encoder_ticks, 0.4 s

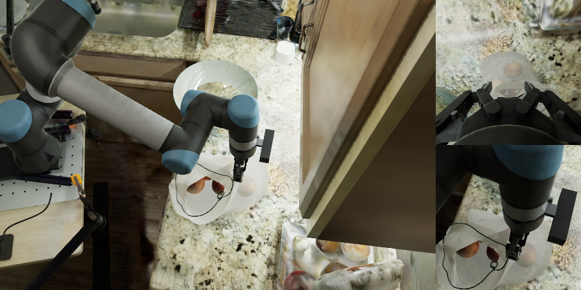R joints -211 -59 83 -115 -89 -8, 656 -237 119, 3 -1 -100, -40 -92 -1, 79. Camera 490 -757 1121, 9 52 -85, 98 -18 0
-355,1371,2993,735,1031,1960,79

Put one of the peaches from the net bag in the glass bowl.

-362,1416,2926,783,1025,1914,79
